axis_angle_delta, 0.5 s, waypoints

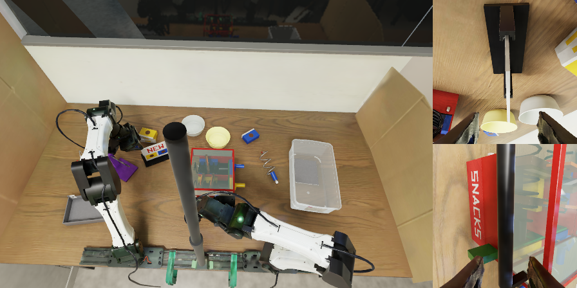R 171 -54 176, 58 16 -80, 81 0 59, 34. L 418 291 158, 18 -38 -91, 90 43 0, 44. Camera -112 -36 1008, 54 0 -84, 3 -100 2

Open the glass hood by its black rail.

right position: 1.2 0.3 -2.2; rotation: -0.72 0.60 0.35 1.3; gripper: 3.5
left position: 0.0 0.0 0.0; gripper: 4.5
